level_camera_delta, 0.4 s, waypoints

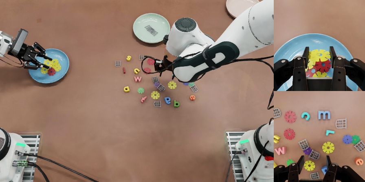R 143 995 536, -5 100 0, 97 5 -25, 55. L -417 1008 608, 79 59 -15, -17 -3 -98, 41. Camera 1083, 0 91 42, 100 0 0

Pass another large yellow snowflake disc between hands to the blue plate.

R530511496501500496499 L483529492503504501460
